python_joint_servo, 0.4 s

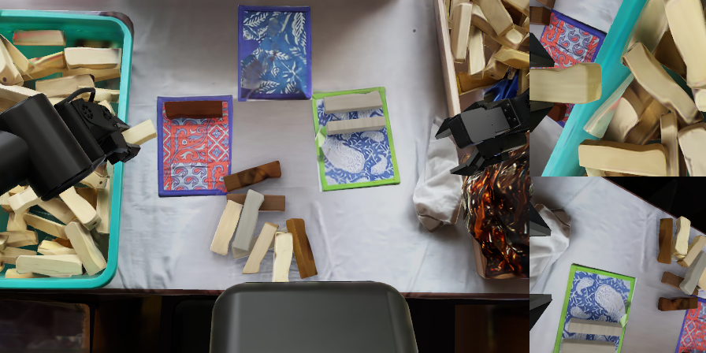R joints -26 -63 42 -99 0 2 79, 374 -276 194, -15 41 -90, 94 34 -1, 55. L joints -67 64 -89 -112 -129 -57 18, 402 275 150, 16 -21 -96, 88 48 4, 32. Camera 146 33 1171, 19 0 -98, 0 -100 0
right.servo_j([-0.458, -1.093, 0.728, -1.731, 0.001, 0.043, 1.383])
right.gripper.move(0.055)
left.servo_j([-1.162, 1.118, -1.555, -1.963, -2.260, -0.996, 0.319])
left.gripper.move(0.032)

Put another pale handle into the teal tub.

left.servo_j([-1.209, 1.293, -1.685, -1.665, -2.629, -0.395, 0.766])
left.gripper.move(0.000)
